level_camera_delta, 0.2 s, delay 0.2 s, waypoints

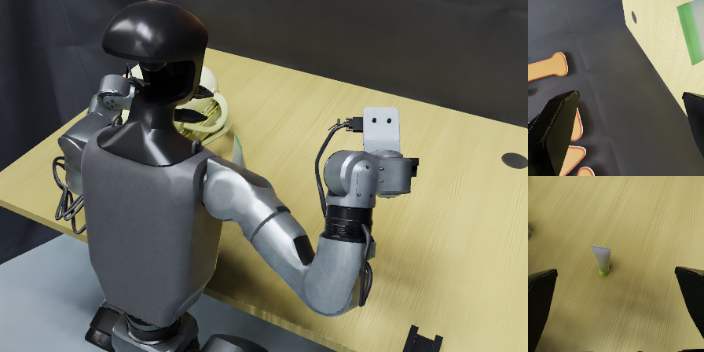R 165 543 650, 7 59 81, 100 1 -9, 82. L -116 588 890, 97 25 7, -26 91 34, 71. Camera 818, 0 65 76, 100 0 0

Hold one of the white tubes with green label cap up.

L528558484568540554501
